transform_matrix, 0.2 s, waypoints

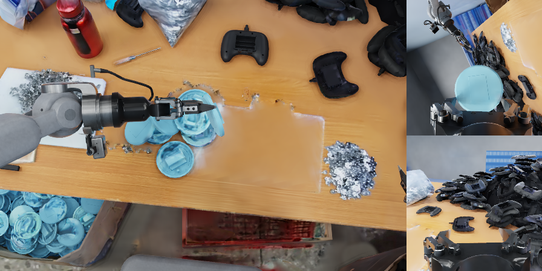R 416 -446 169, 88 36 -29, 38 -92 1, 88. L 471 -9 226, 18 -98 -6, 41 14 -90, 82. Camera 113 -35 1142, 31 3 -95, 11 -99 0
right matrix: 0.269 0.380 0.885 0.416 0.116 -0.925 0.362 -0.446 0.956 0.005 -0.293 0.169; gripper: 0.088
left matrix: -0.892 0.414 0.181 0.471 -0.136 0.136 -0.981 -0.009 -0.431 -0.900 -0.065 0.226; gripper: 0.082

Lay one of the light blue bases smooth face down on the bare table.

right matrix: 0.278 0.412 0.868 0.416 0.109 -0.911 0.398 -0.438 0.954 -0.017 -0.298 0.170
left matrix: -0.892 0.414 0.182 0.471 -0.138 0.135 -0.981 -0.009 -0.431 -0.900 -0.063 0.226; gripper: 0.075
